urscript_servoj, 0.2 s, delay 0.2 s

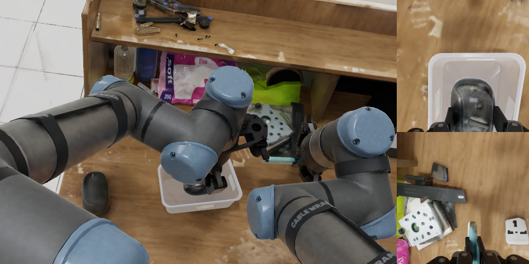R joints -76 -95 -128 -23 86 95, 541 -292 124, 39 3 -92, -91 -13 -39, 9. L joints -114 -116 -99 -53 90 45, 504 -104 69, 2 0 -100, -94 -34 -2, 50. Camera -3 -6 952, 57 -7 -82, 6 -99 13
servoj([-1.3284, -1.6662, -2.2410, -0.4027, 1.5095, 1.6521]) # right
rq_move(229) # right
servoj([-1.9984, -2.0315, -1.7305, -0.9296, 1.5780, 0.7939]) # left
rq_move(111) # left

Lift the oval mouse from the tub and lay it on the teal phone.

servoj([-1.2303, -1.6548, -2.2627, -0.3999, 1.4714, 1.7424]) # right
rq_move(255) # right
servoj([-1.9060, -1.8778, -1.8243, -1.0340, 1.6809, 0.0533]) # left
rq_move(230) # left
